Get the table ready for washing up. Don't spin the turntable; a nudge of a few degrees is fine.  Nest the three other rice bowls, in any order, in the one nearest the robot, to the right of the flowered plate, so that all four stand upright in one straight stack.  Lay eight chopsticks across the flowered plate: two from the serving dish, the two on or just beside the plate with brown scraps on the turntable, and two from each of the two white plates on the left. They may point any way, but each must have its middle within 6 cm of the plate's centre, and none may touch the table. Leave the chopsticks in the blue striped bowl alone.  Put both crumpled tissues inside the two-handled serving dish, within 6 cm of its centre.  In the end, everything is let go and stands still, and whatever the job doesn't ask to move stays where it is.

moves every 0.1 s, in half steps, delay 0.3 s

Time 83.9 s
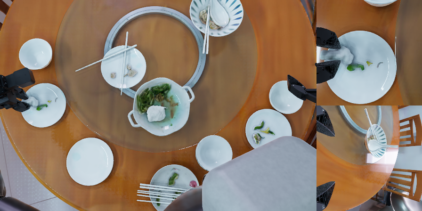C578 R605698321468558575592501539092e608688202 L379744303509600503535500406023e413634240

L500470500
L500470500
L500474500
L500486500
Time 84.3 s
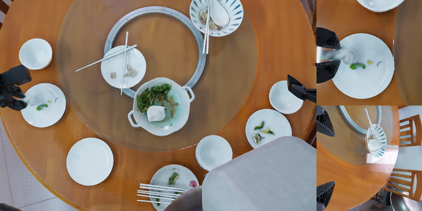C578 R605698321468558575592501539092e608688202 L379738304509600503535500406023e411630237

L500496498
hold
hold
hold
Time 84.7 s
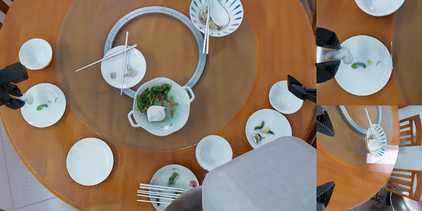C578 R605698321468558575592501539092e608688202 L379734304509600503535500406023e409628235

hold
L517500508498504500490e503500506
L560500533498518498490e507496519
L626498568501536494490e517494537
L690492589503556492490e525488552
L736484589503570492490e534484563
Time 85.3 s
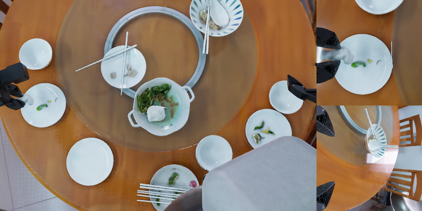C578 R605698321468558575592501539092e608688202 L381734304509600502533499406023e410628236

L768474574503580492490e542478573
L787466544503588494490e550472576
L786460506505594497490e556464574
L771458469504596499490e561460571
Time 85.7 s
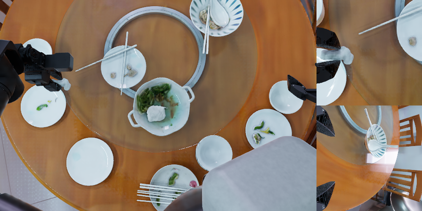C578 R605698321468558575592501539092e608688202 L419732320513599498493499400023e415625246

L739460438504592501490e564458563
L702464415504584503490e563458555
L659472405503574505490e558460544
L618478407503564505490e550466535
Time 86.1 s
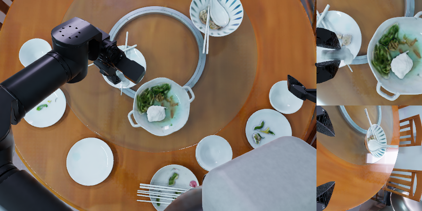C578 R605698321468558575592501539092e608688202 L474724320511599493434502425022e426618260

L577486424501548504490e539474524
L543492451500528502490e524484513
L517496480500510502490e511494506
L505500497
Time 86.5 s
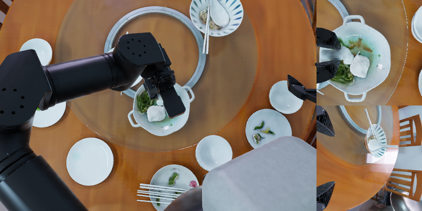C578 R605698321468558575592501539092e608688202 L503719302504600492407501465022e436611269

hold
hold
hold
L502512500
